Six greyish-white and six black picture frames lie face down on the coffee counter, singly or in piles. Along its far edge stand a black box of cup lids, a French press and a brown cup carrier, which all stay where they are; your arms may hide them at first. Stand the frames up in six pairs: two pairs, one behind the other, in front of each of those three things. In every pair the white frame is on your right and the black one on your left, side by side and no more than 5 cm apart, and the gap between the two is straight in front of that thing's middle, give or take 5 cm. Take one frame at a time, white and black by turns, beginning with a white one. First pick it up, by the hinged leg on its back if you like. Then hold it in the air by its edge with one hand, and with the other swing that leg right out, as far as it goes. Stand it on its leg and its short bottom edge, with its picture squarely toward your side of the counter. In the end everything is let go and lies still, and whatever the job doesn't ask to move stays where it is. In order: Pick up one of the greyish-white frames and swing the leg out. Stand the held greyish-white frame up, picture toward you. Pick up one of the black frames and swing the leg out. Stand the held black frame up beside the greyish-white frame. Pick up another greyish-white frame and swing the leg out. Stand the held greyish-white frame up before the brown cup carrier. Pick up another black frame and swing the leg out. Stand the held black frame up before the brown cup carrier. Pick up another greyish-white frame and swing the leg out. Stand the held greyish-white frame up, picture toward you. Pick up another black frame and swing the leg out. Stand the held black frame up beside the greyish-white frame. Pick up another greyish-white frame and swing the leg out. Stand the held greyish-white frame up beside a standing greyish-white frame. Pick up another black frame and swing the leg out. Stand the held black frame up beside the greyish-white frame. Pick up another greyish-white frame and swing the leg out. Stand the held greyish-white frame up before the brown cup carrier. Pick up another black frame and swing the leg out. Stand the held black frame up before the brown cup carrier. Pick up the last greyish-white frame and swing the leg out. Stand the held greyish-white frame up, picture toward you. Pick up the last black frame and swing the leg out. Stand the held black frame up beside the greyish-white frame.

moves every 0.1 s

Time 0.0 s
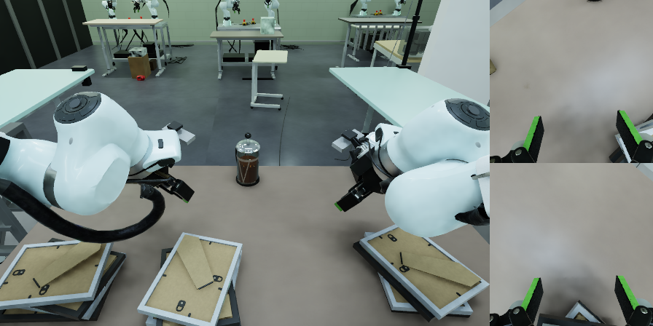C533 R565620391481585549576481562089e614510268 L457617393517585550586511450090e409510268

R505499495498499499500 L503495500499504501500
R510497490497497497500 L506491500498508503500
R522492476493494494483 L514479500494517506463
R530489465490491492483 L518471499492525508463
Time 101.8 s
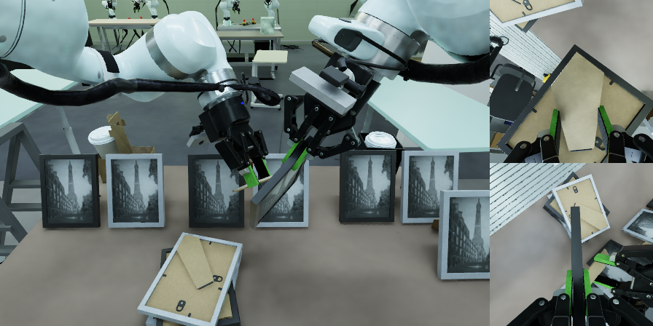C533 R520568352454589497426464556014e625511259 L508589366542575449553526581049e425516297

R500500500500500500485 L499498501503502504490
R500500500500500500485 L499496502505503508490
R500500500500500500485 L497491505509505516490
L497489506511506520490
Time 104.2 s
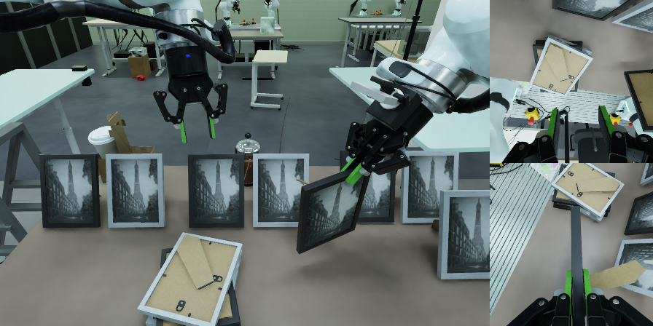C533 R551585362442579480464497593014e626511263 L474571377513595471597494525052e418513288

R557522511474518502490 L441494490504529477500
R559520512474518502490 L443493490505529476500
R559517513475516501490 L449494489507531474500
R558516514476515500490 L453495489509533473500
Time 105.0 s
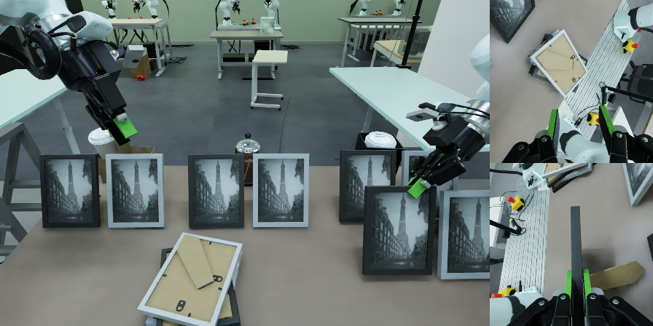C533 R589602373432564464500549587014e619512288 L446568370553578467552440439053e403510274

R501505502 L507506501506510491500
L503504502502504497500
L500502503
L499502502
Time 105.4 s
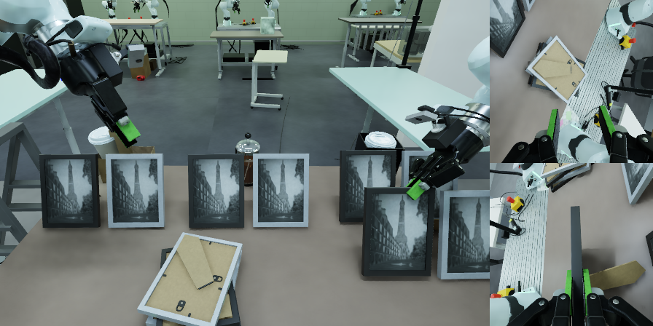C533 R590603374432564464500549587014e619512290 L448568370555576467544439434053e403510275

L499502502
L499502502
L499502501
hold
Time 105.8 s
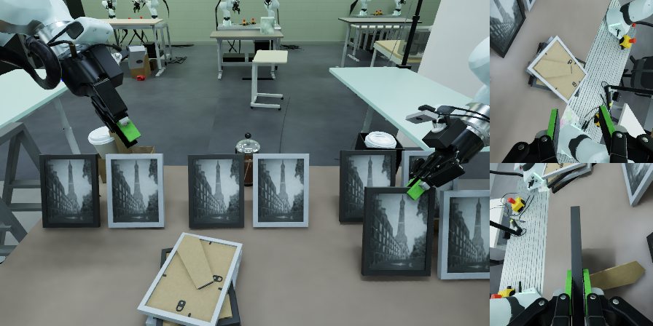C533 R590603374431563464499549587014e619512290 L448569370555576466544439434053e403510275

hold
hold
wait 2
R500502500 L499500502501501498500
R501503501 L499500504502502497500
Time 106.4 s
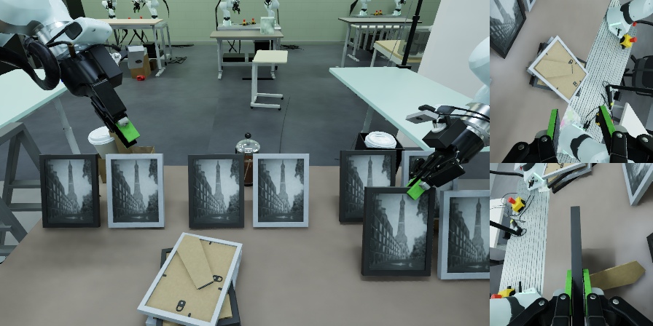C533 R590603374431563464499549587014e619512290 L448569371556576467543439433053e403510276

R501506501499499499490 L494499508506508491500
R501507502 L490498512510514485500
R501505502 L479499506516519477500
R501502501 L473500498521523472500
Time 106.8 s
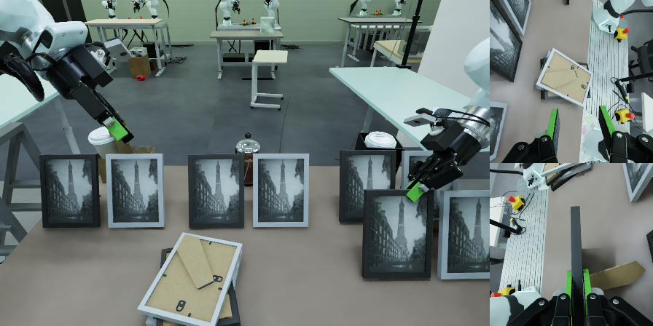C533 R590605374432563463499550587014e618512292 L442569374566567467510448415053e403511279

R501501500499500500527 L465500482524522469500
R500501499499500500527 L461500473524521470500
R505497503499500500527 L455500477525518472500
R509493506500500499518 L451500487525516473500
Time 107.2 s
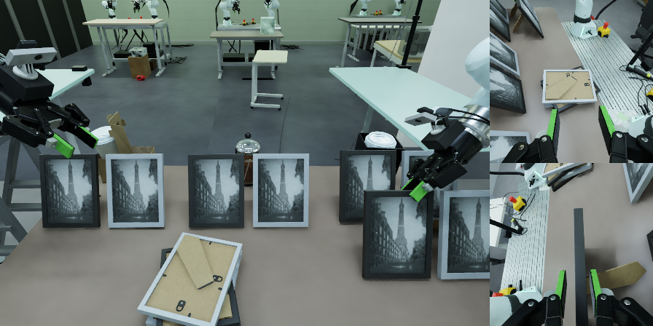C533 R591604375432563463499550586037e618512292 L424569365581549467469488406053e399511278

R514486510500500498509 L457499500520512478500
R514482512499501497500 L464500507515509484500
R494484512498503493500 L481498509509505491500
R476490510498504490500 L489497505504502495500
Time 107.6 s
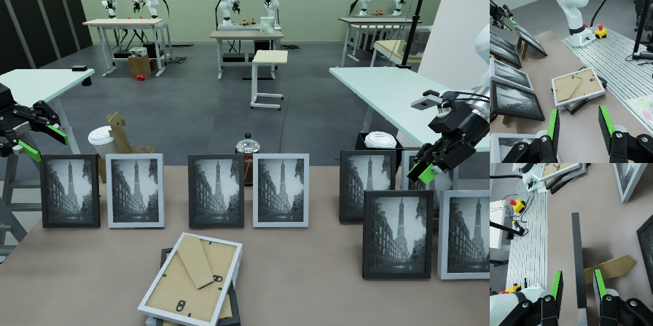C533 R592596379434566464505552585042e618513292 L412569367586538466459513410053e400513290

R449500504499506486530 L497497501
R438505501499509484530 L499498500
R433510495499511483527
R433510494500511483517
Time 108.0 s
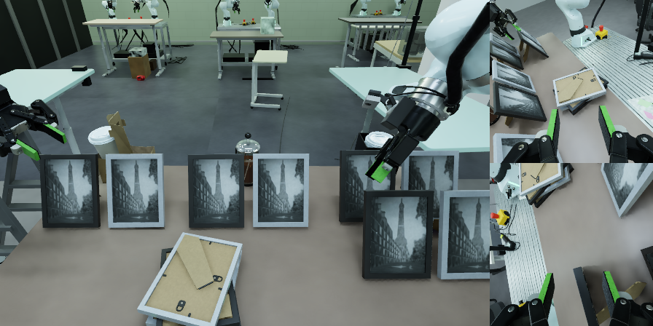C533 R566597379446578470527550582068e616511285 L411569367586538467459515410053e400513291

R435511492500511484508
R436512490501511484500
R436514487501512484500
R436514486502512484500
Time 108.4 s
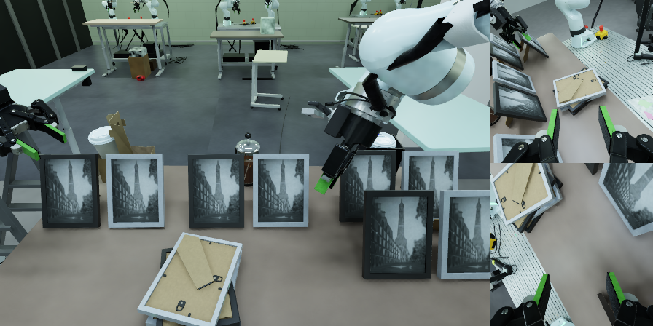C533 R539601373460589478551541576072e611511282 L411569367586538467459515410053e401513291

R437514484502512485500
R437515485503512485500
R437516484503512486500
R436515484504513486500
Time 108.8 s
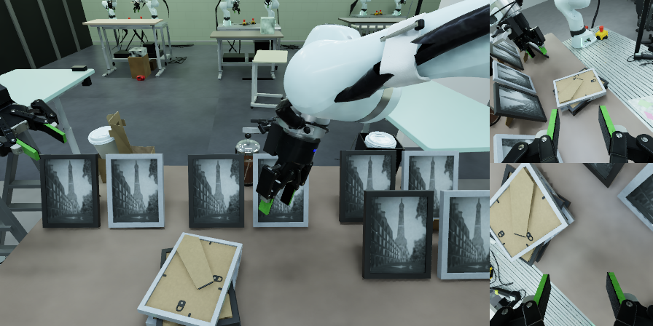C533 R513607365476596486570527566072e602512285 L411569367587537467459515410053e401513291

R437515484504513487500
R436515483505512487500
R438515483505511488500
R439515484505511489500
